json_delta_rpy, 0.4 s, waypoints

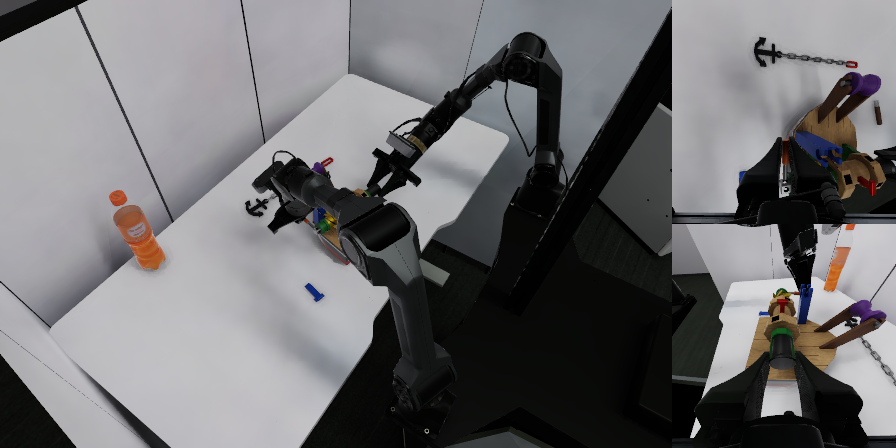R 319 -68 113, 21 88 -43, 97 -23 -1, 30. L 418 110 122, 23 -31 -92, -22 -94 26, 8. Camera -38 620 937, 36 -51 -78, -82 -57 0

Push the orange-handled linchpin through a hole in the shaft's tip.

{"right": {"position": {"x": -0.5, "y": 0.7, "z": 0.1}, "rotation": {"roll": 0.1, "pitch": 0.0, "yaw": -0.1}, "grip": 0.15}, "left": {"position": {"x": -0.7, "y": 1.4, "z": -0.6}, "rotation": {"roll": 0.3, "pitch": 0.1, "yaw": 0.3}, "grip": 0.00}}
